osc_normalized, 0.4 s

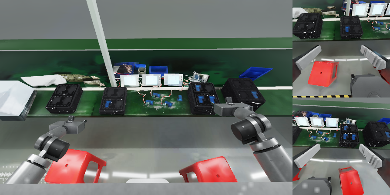R 547 -418 427, 77 0 -64, 1 -100 2, 78. L 505 416 319, 72 -1 -70, -3 -100 -1, 78. Base. Camera 83 -1 1069, 63 0 -78, -1 -100 -1

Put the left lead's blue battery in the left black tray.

[0.001, 0.002, 0.000, 0.000, 0.000, 0.000, -0.99, -0.193, -0.494, -0.539, 0.114, 0.325, -0.389, -0.99, 0.000, 0.000, 0.000]
